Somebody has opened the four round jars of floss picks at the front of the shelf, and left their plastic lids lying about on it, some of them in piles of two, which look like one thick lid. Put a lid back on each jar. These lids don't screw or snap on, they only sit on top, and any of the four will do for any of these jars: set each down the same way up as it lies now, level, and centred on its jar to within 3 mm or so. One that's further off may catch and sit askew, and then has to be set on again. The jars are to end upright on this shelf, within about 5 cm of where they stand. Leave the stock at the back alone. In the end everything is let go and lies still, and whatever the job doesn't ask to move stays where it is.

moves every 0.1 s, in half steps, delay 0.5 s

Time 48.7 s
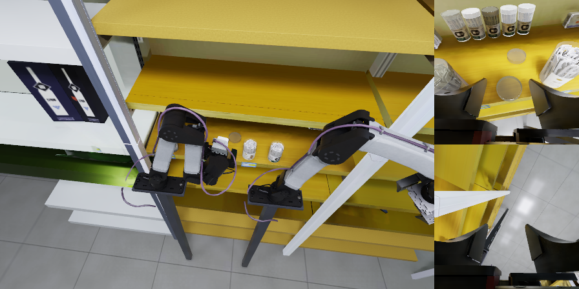C552 R650669327543585531532517407078 L509700404531510595595503469087

L507508505497496494500
L502514504
L500516504
L496516504
L496514504
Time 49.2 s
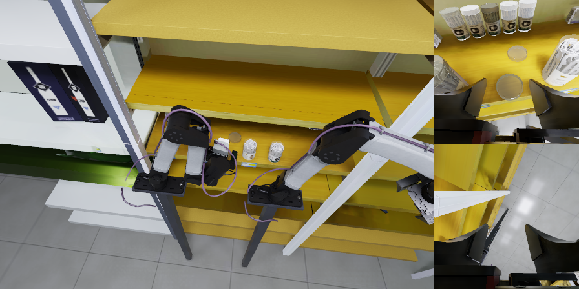C552 R650669327543585531532517407078 L509702404530510595595505470087

L500506504499498494500
L502502504499498492500
L502498504499498492500
L502498504499498494500
L500498504499498494500
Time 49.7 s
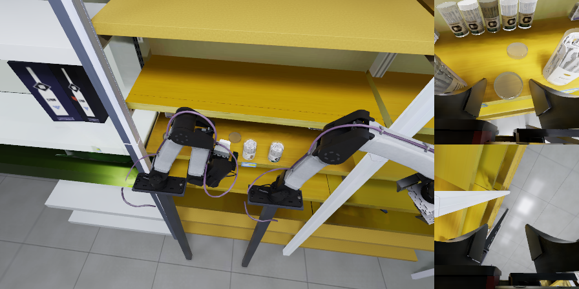C552 R650669327543585531532517407078 L510705404529511595595506470087

L500498504499498494500
hold
hold
hold
hold
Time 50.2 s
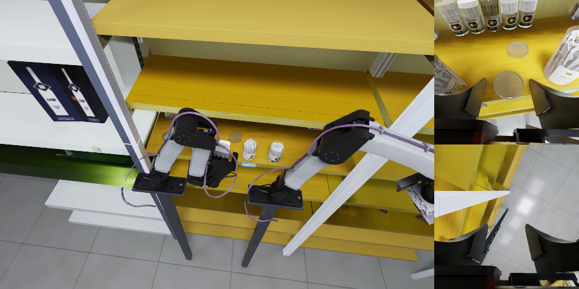C552 R650669327543585531532517407078 L510706404528511595595505471087

hold
hold
hold
hold
L498502500500500502460
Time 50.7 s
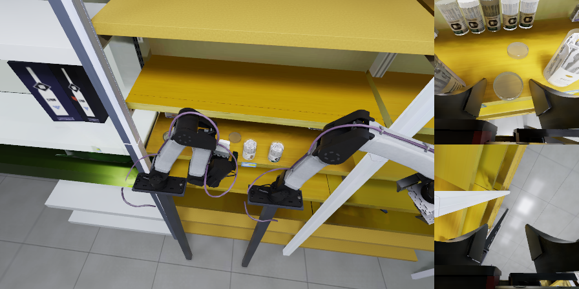C552 R650669327543585531532517407078 L510706405528511595596503472087

L498502500500500502460
L498502498500500502477
L498500498500500502489
L498500500500500502489
L498500500500500502489
